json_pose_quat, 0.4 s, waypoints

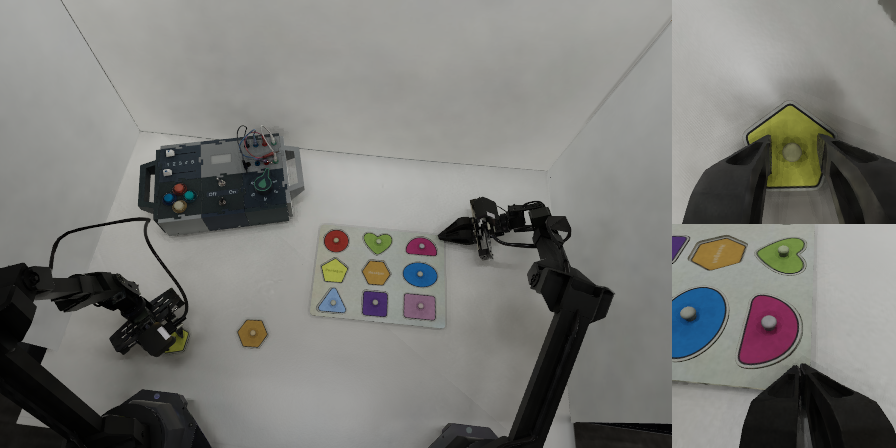R 501 -272 16, -8 85 -52, 100 8 -1, 0. L 197 333 18, -24 -28 -93, -76 65 0, 30. Camera 61 -32 934, 44 3 -90, 9 -100 1
{"right": {"position": [0.501, -0.272, 0.016], "rotation": [0.363, -0.592, -0.641, -0.328], "gripper": 0.000}, "left": {"position": [0.197, 0.333, 0.018], "rotation": [0.169, 0.409, -0.893, 0.078], "gripper": 0.030}}

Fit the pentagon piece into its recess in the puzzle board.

{"right": {"rotation": [0.362, -0.591, -0.640, -0.329]}, "left": {"position": [0.192, 0.332, 0.017], "rotation": [0.176, 0.410, -0.891, 0.079], "gripper": 0.027}}
